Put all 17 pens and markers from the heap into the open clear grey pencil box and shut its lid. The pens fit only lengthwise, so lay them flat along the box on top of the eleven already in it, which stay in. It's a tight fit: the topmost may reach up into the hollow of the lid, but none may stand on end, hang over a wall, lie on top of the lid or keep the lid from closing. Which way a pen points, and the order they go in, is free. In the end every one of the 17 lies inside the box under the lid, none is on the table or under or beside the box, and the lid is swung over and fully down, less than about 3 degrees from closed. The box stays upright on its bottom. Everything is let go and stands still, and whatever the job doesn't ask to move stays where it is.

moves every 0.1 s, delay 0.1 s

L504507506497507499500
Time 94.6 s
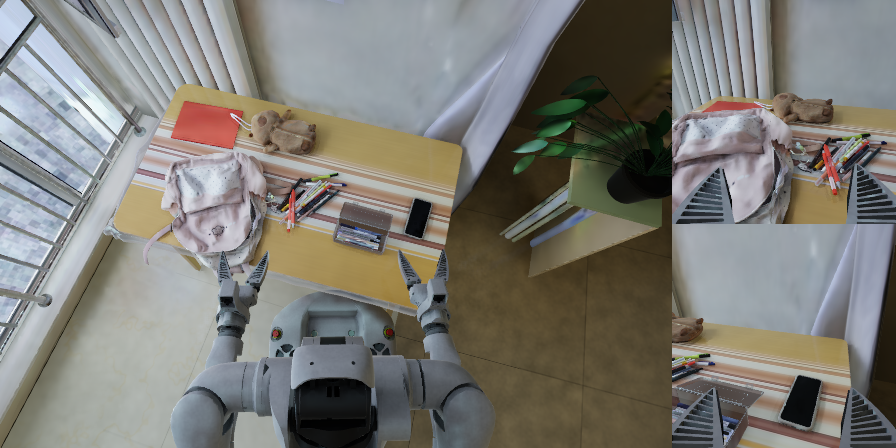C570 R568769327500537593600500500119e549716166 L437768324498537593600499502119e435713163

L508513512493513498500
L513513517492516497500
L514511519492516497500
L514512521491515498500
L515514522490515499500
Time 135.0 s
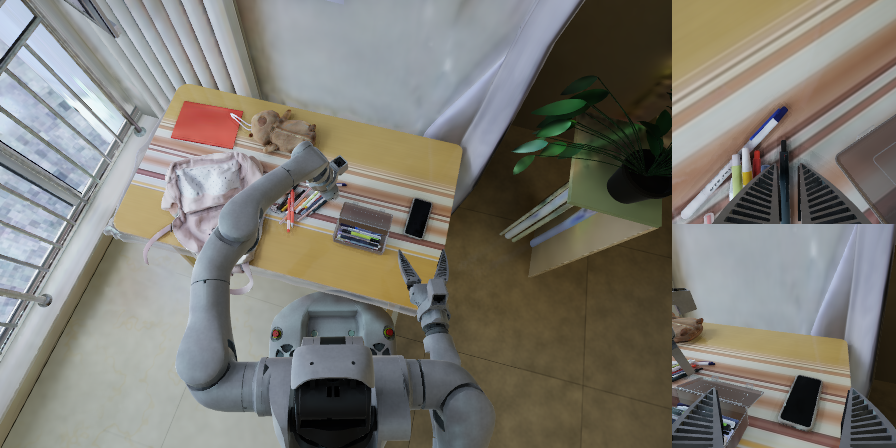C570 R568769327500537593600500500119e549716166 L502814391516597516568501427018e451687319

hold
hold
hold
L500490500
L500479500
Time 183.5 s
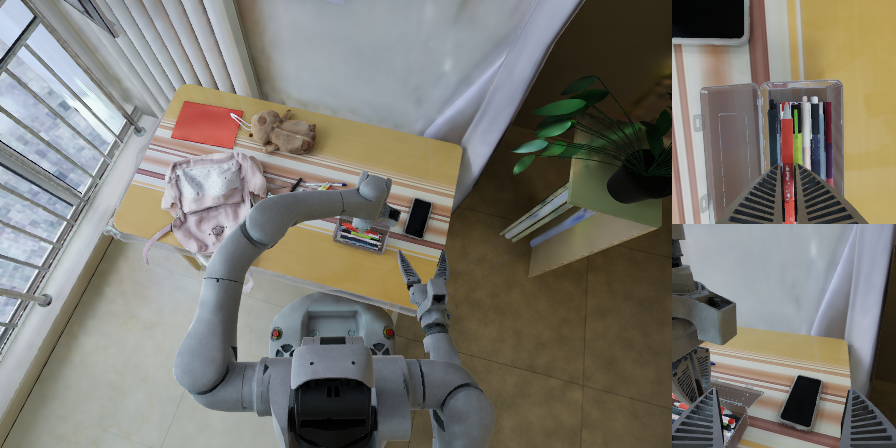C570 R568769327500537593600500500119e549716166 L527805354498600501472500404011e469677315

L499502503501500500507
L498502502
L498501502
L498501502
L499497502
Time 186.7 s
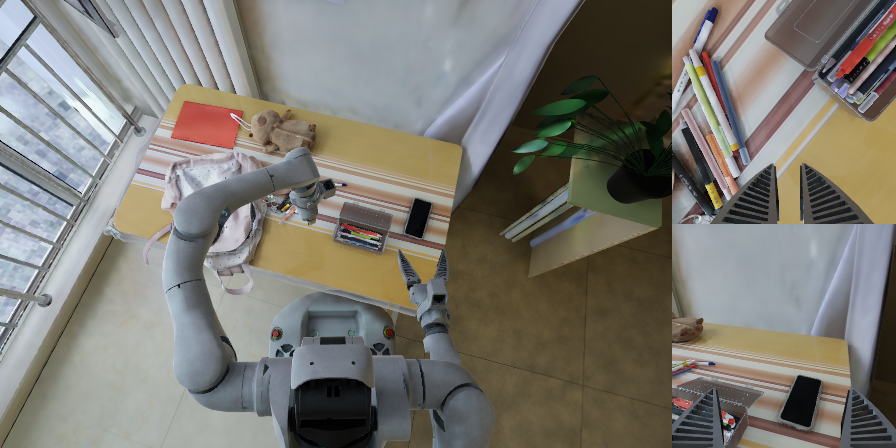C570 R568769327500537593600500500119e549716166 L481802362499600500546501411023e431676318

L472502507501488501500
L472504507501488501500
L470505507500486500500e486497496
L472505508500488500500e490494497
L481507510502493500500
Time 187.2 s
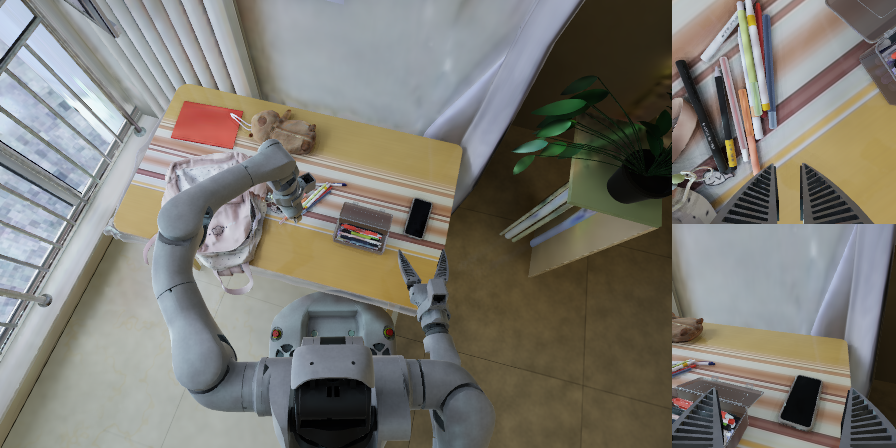C570 R568769327500537593600500500119e549716166 L467804364500600500565500424023e424676316

L485510508502495500500
L486513503500496500500
L489512502500497500500e505494501
L491509503e507490501
L497500510502498500500
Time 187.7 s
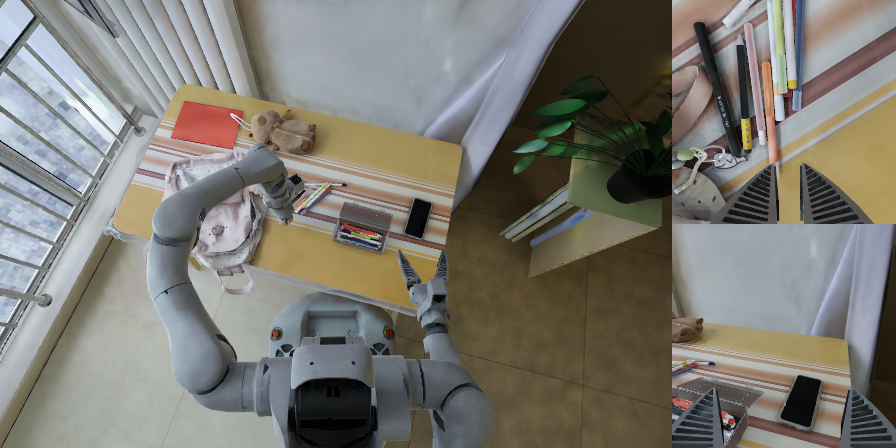C570 R568769327500537593600500500119e549716166 L460809365499600500571501430023e423676316

L498502506
L495505503
L495506502e506493501
L494505503501499500500e507491501
L499500508
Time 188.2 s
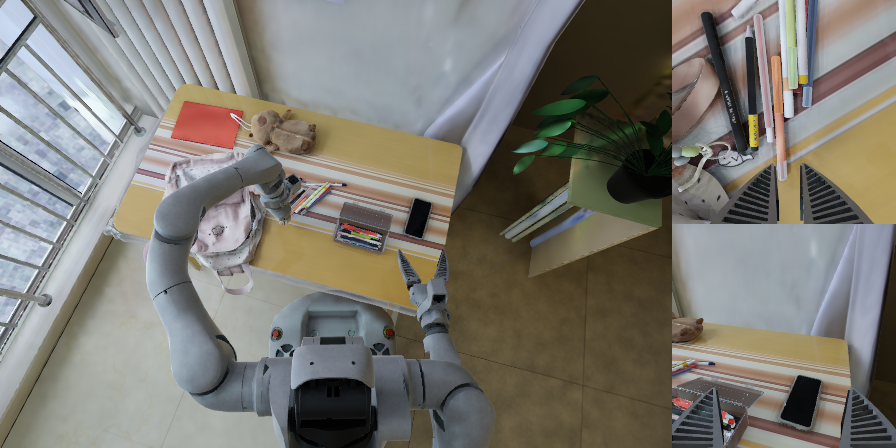C570 R568769327500537593600500500119e549716166 L457811366499600500573501431023e424674316

L499500506
L499501502
L499501502
L498501502
L498501502
L498501502
hold
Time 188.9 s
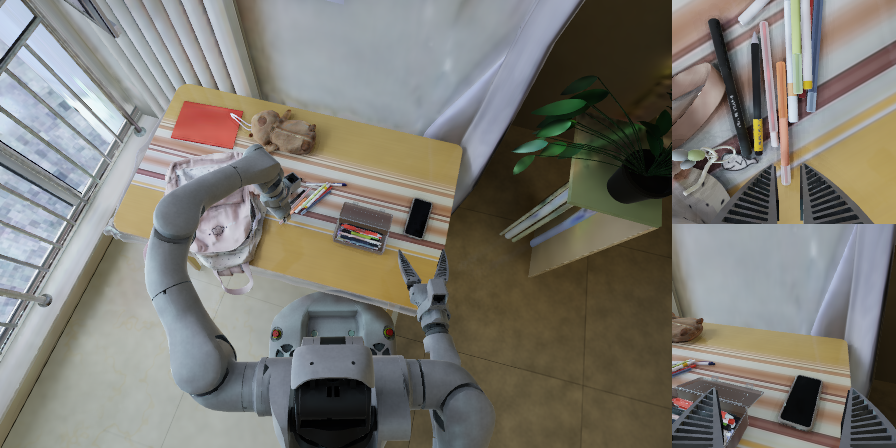C570 R568769327500537593600500500119e549716166 L458811367500600501573501431023e425673316

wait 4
L500502500500499500500
L500504501
L501505500
L502505500500499500500
L501506500e509498502
L501505500499498500500e510496502
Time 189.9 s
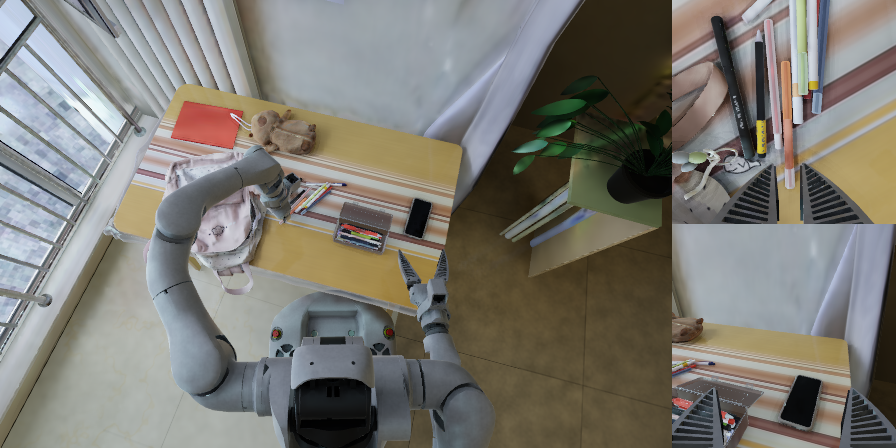C570 R568769327500537593600500500119e549716166 L456815366499600501574502432023e426674316

L504501503
L504503501
L503504499
L502505498
L501505499
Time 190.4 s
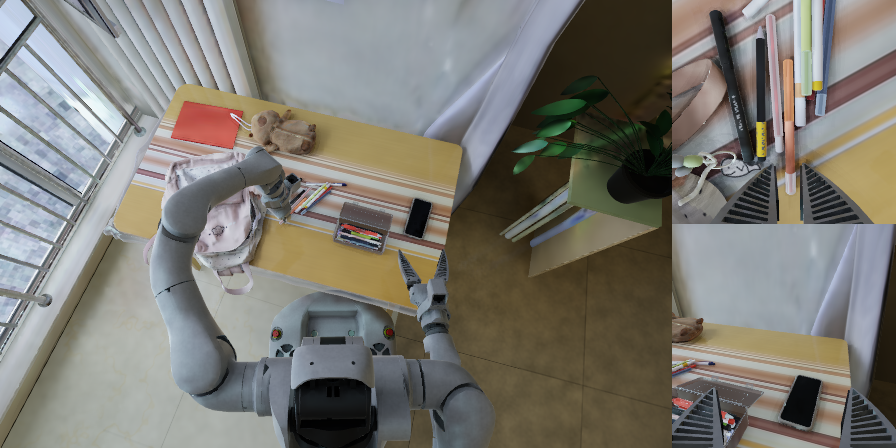C570 R568769327500537593600500500119e549716166 L457815368499600501574502433023e428674317

L501504499
Le503496500
Le503496500
L500500500
L500500500
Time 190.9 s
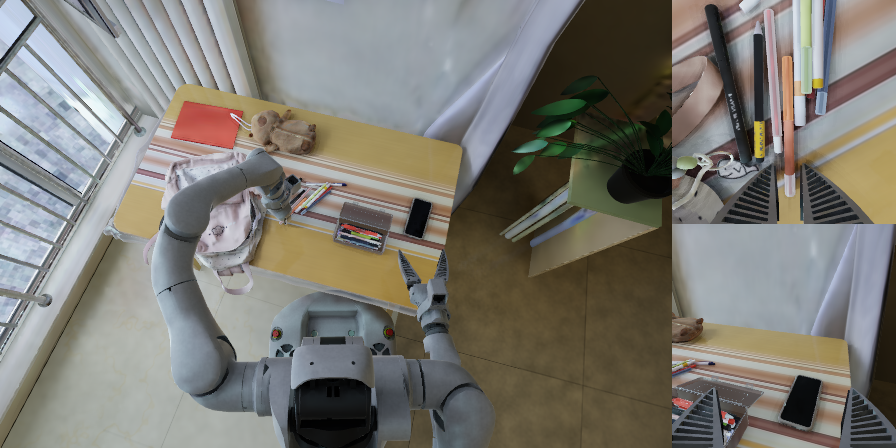C570 R568769327500537593600500500119e549716166 L457817368499600501574501433023e430674317

hold
hold
hold
L500500499500500500483
L500500499500500500483
L501500500500500500495
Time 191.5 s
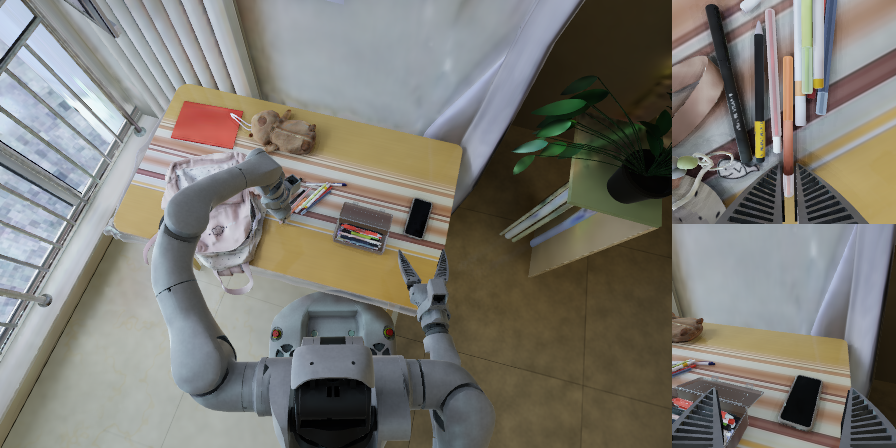C570 R568769327500537593600500500119e549716166 L457817367499600501574501433010e429674317

hold
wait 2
L500494500500500500491
L500488500500500500491
L499481500500500500492
L500476500
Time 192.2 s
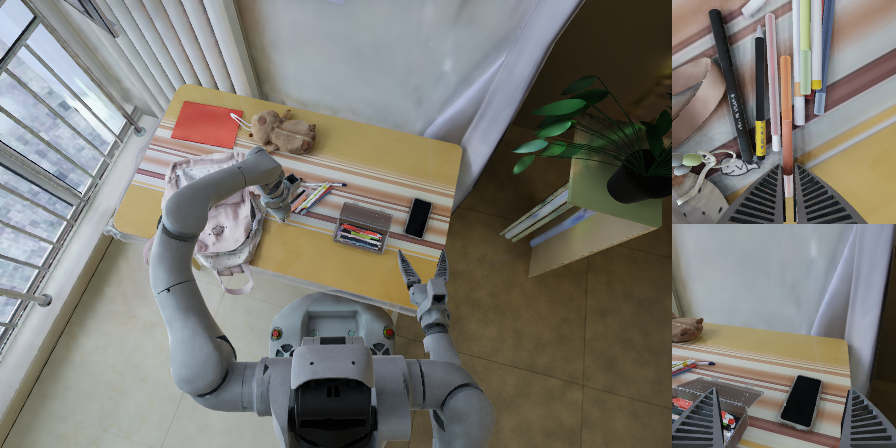C570 R568769327500537593600500500119e549716166 L457814367499600501574501433009e429672317

L500470501
L500467501
L499479501e502483497
L499492501e504492499
L503497502
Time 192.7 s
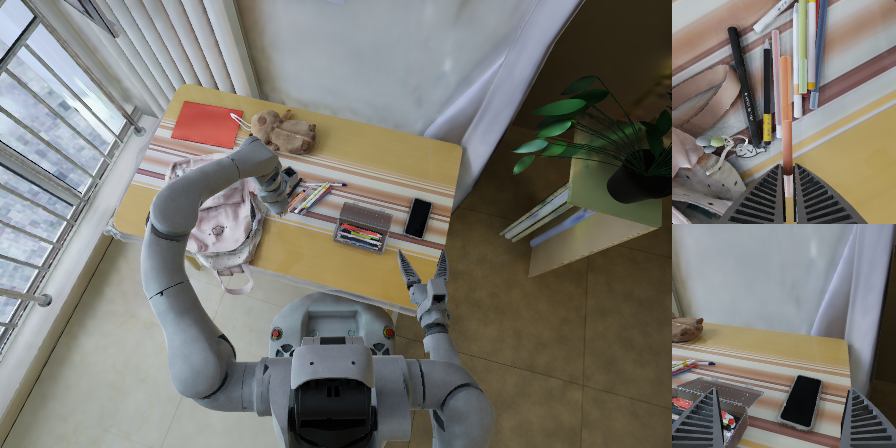C570 R568769327500537593600500500119e549716166 L456803368499600501575502433009e427664315

L504499500
L503499500
L503499500
hold
hold
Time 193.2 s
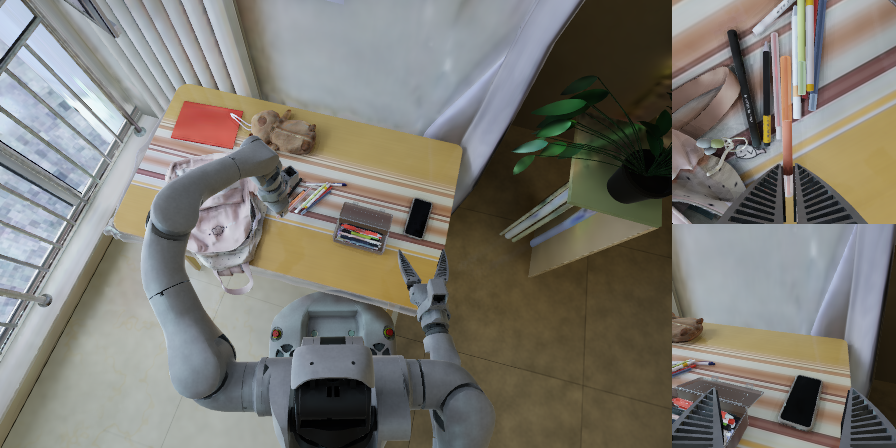C570 R568769327500537593600500500119e549716166 L457803367499600501574501433009e428664315

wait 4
L511500496500506501492
L523500491500513500492
L530500488500517500492
L530500489500518500492
L531499490500519500492
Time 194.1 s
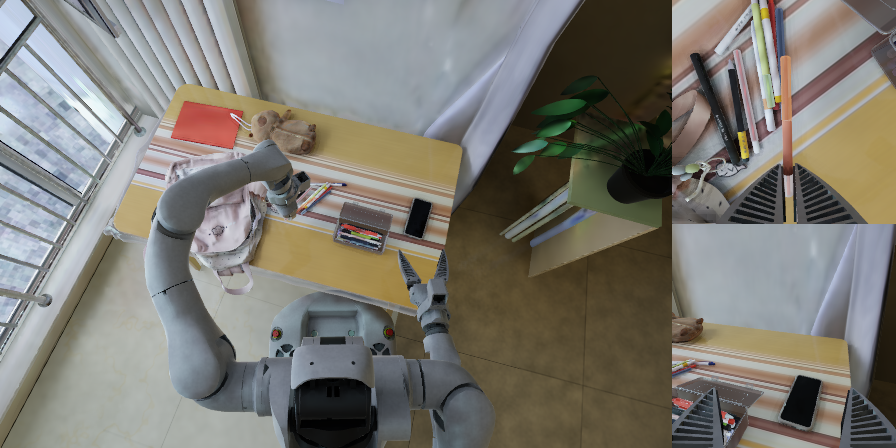C570 R568769327500537593600500500119e549716166 L467803364499600501559501419009e433662316

L530499490500519500492
L530500489500519500492
L530501489500519500492
L529501488500520501491
L529500488500520501492
